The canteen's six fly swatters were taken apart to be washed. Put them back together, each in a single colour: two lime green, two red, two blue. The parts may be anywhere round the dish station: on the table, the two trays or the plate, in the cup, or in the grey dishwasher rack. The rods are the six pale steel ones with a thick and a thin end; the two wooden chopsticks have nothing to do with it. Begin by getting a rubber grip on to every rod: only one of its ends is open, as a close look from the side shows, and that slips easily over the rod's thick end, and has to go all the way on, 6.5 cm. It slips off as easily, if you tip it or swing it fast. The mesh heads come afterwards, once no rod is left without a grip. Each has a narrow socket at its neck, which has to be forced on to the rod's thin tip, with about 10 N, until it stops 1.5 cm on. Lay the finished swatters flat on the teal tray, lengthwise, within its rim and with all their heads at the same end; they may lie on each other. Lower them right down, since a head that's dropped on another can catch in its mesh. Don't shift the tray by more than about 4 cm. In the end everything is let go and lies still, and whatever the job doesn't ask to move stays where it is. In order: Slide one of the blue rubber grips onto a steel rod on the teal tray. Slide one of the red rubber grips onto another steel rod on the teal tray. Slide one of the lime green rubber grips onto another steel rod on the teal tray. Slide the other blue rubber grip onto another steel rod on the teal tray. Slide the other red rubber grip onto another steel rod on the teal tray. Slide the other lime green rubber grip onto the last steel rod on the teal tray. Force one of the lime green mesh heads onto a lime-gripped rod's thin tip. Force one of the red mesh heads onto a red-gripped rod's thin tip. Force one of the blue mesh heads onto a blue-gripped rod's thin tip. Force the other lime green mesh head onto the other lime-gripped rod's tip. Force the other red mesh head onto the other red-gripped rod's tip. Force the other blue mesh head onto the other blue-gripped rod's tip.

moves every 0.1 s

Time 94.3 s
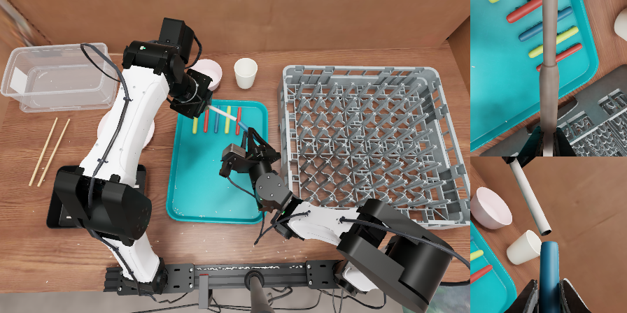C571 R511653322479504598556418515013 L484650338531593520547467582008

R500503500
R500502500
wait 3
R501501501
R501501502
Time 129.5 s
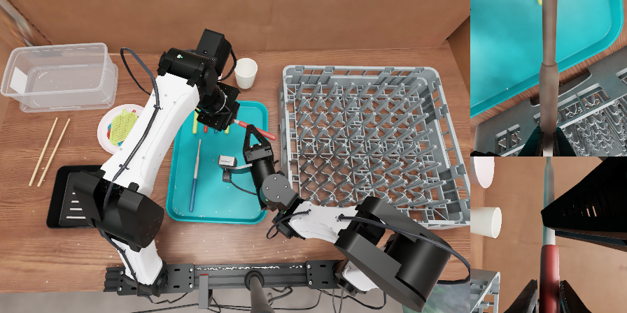C571 R511649323478496597487401493013 L501652328534594510545475586008

R501497501 L502498498500500500493
R501497501 L502498498
R501497501 L503498498
R501497501 L503498498
R501497501 L503498498
R501497501 L502498498
R501497501 L502498498
R501496501 L502498498
R501496501 L502498498
R501496501 L502498498
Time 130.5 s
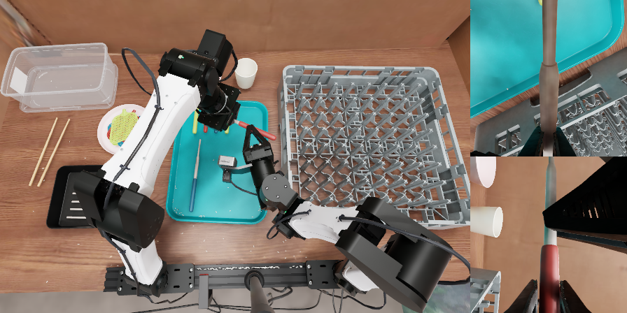C571 R511650323478497597487401494013 L501652328533594510545475586008

R501496501 L502498499
R500496501 L502498499
R500496501 L502498499
R500496501 L501498499
R500496501 L501498499
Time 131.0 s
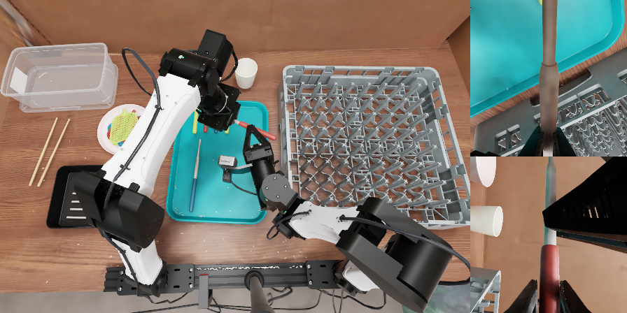C571 R512649323478497598487401494013 L501651328533594510545475586008

R500496501 L501498499
R500496501 L501498499
R500497501 L501498499
R500497501 L501498499
R500497501 L501498499
R500497500 L501498499
R500497500 L501498500
R500497501
R500497501 L501498500
R500497500
R499498500
R499498500
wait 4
R499500500501500501519
R499500499501500501519
R499501499500500500514
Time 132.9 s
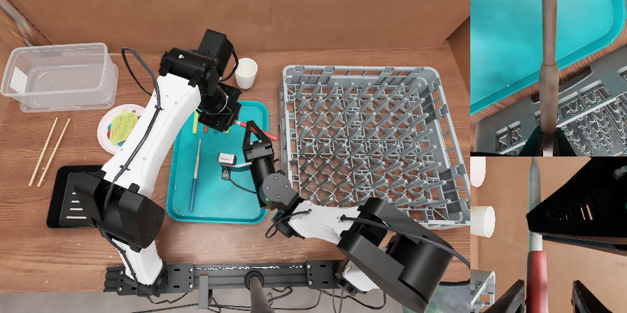C571 R511647323479494598490401492031 L501651327534594509545475586008

R500509499 L499501502
R499510486 L498501502
R497511473 L498501502
R503505463496502502500 L498501502
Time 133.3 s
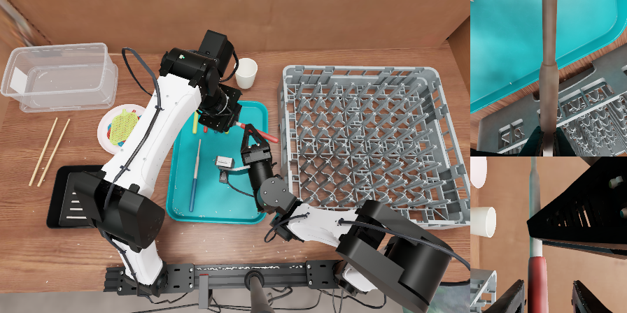C571 R509646319478494597491401491031 L502651326535594507546476585008

R511498458494504506500 L497501504
R527491466491510511500 L496501505
R540495474488515513500 L495501505
R537503484490514510500 L495501504
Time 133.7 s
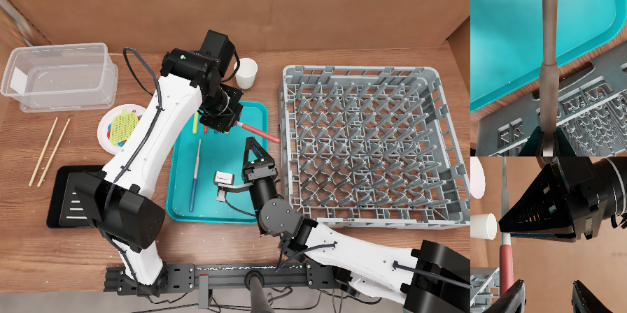C571 R511636308480497598503400497031 L502651326535593508546476585008

R534506491490515514500 L490508498500506503493
R529513496488516514500 L485515492500515505493
R524512503488517518500 L482520487499522506493
R520505509490517524500 L479520486500526506493
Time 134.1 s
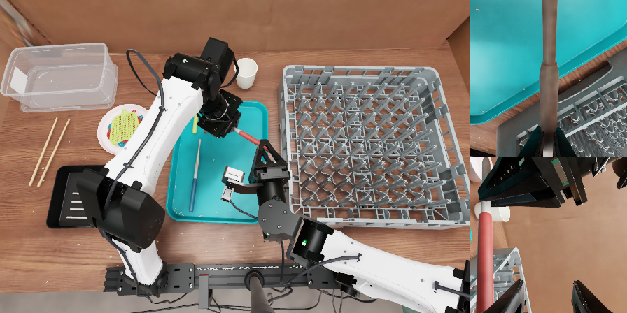C571 R517637306492508599516402509031 L500656323532595502559478578008

R517512514490517525500 L477519486500527506493
R516517518490518526500 L477519485500528507493
R515520522490519525500 L478518485500529506493
R513526524489518524500 L477519485500529506493
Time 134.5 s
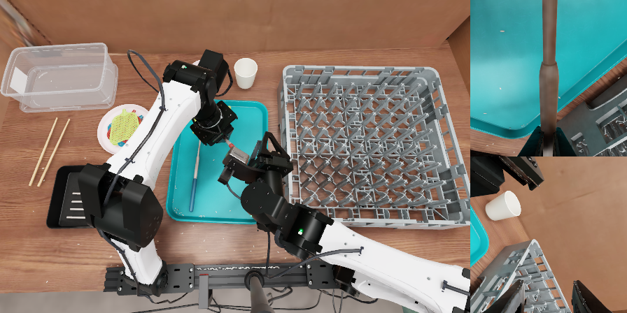C571 R519638311502519598541410516031 L495663319526596493579484560008

R512528524489517524500 L476519485500529506493
R510528524489517524500 L476519485500529507493
R507529523489516523500 L476518485500529507493
R507530523489515523500 L476517485500528507493
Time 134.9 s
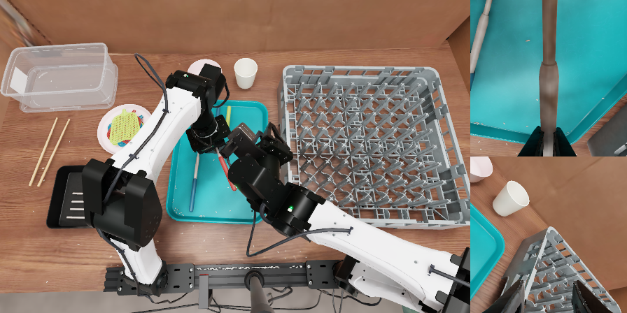C571 R521641318510531594564425518031 L489671313516598485593490535008

R507531522488515522500 L476516486500528506493
R508532522487515522500 L476515487500528506493
R507532522487515522500 L476515488501529506493
R507533522487515521500 L476515489502529505493
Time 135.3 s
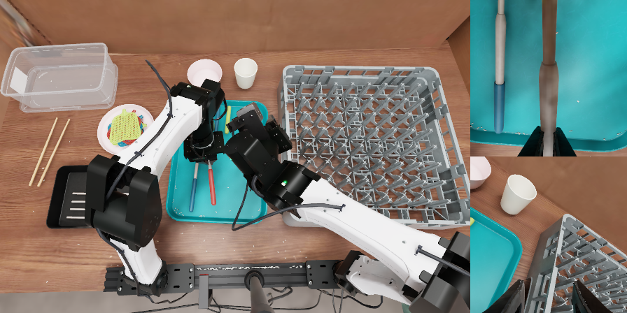C571 R521645326513545589582445515031 L483678307505598478600497509008

R507534521487515520500 L480517492502523504493
R507535521486514520500 L484518495502518503493
R507536520486514519500 L489520499502511502493
R507536520485514519500 L492521500501506502493
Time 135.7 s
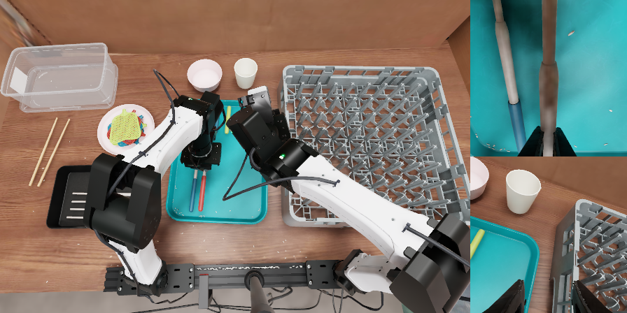C571 R522648333512557581595469508031 L479686305499598480600499492008

R507537519485514519500 L494523500
R507538519484514519500 L495526499
R508538518484514519500 L495524496498499501493
R507539518483513519500 L494521494497497502493
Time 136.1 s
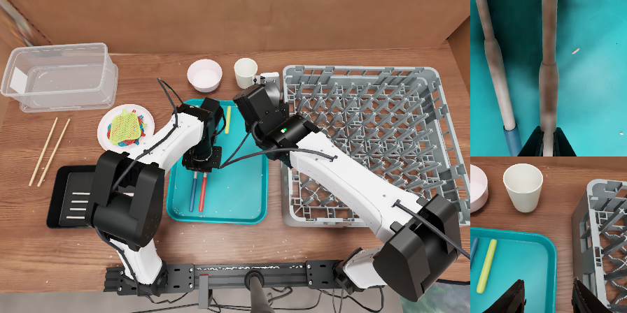C571 R522652340506568573600493498031 L479692305499598483600499491008

R507535511487510511500 L494517495497498502493
R507532503490506505500 L495515497497498501493
R507529498492503499500 L495514497497498501493
R509527498493503496500 L495513497497498501493
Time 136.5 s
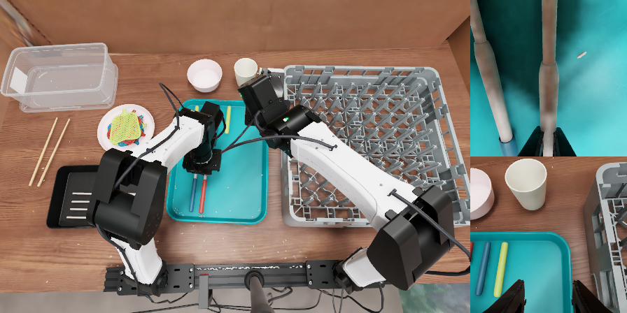C571 R521654342501572570600504494031 L479695305499598482600499491008

R511526498493503495500 L495511498497498501493
R512526499494503494500 L495508498497498501493
R511522499495502495500 L495507499497498501493
R509515499497502496500 L496506499498498501493
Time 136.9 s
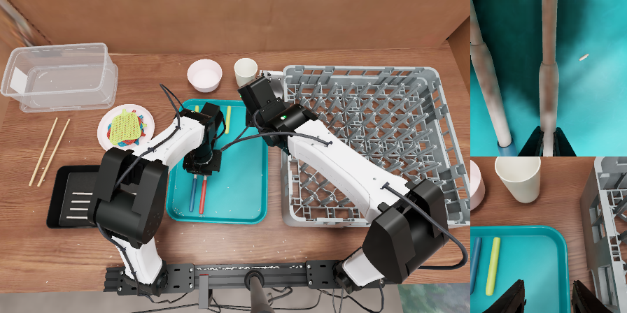C571 R522658343504574567600502492031 L479696305499598482600499491008

R507510498498501497500 L496506499498498501516
R505508497498501497500 L496506499498498501516
R505507497498501497500 L496505499498498501512
R503506498 L497503499
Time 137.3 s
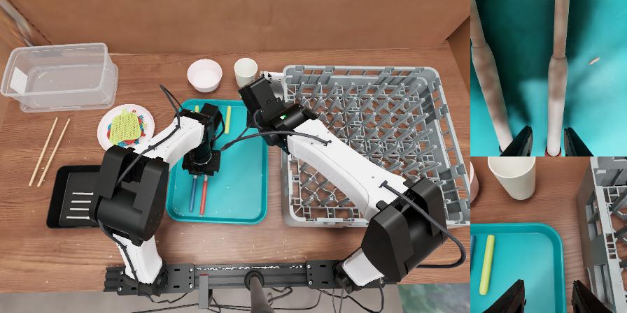C571 R523660342506575565600500492031 L478697304498598480600500492023

R502504499
R501502499
L502492505
L503485509
